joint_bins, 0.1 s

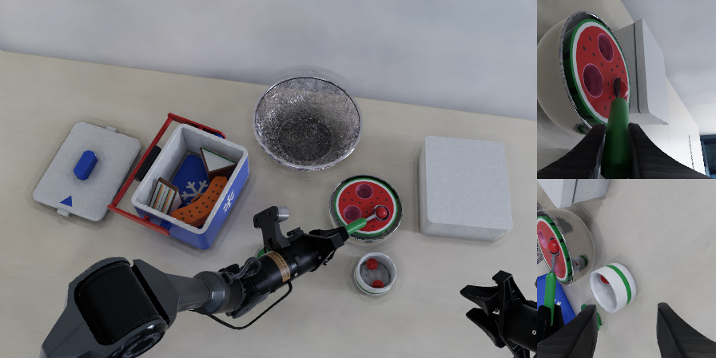R joints -26 88 -33 64 57 -33, 277 -291 112, 46 57 -68, -56 -41 -72, 40. L joints -43 117 -51 1 -44 -68, 360 -64 104, 66 -67 -34, -3 -48 88, 16. Camera 8 -3 963, 45 7 -89, 16 -99 0

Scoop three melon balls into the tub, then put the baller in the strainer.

128 128 128 128 128 128 102 126 122 132 128 130 119 2
